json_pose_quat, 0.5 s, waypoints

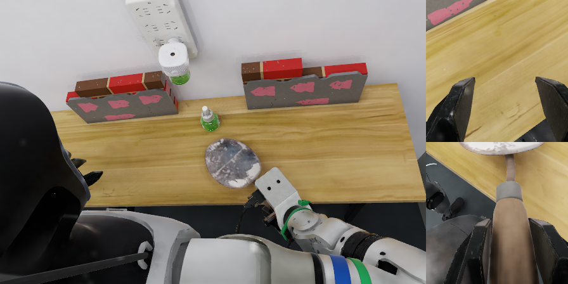R 162 -163 67, 45 42 -79, 66 -75 -3, 31. L 216 252 94, 66 -34 -67, -46 -89 0, 55. Camera -17 -189 717, 43 22 -88, 11 -97 -20
{"right": {"position": [0.162, -0.163, 0.067], "rotation": [0.127, -0.886, -0.331, -0.300], "gripper": 0.031}, "left": {"position": [0.216, 0.252, 0.094], "rotation": [0.097, 0.888, -0.214, 0.394], "gripper": 0.055}}

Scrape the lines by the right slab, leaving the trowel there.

{"right": {"position": [0.118, -0.224, 0.065], "rotation": [0.045, -0.938, -0.136, -0.317], "gripper": 0.000}, "left": {"position": [0.216, 0.253, 0.094], "rotation": [0.096, 0.889, -0.213, 0.394], "gripper": 0.056}}
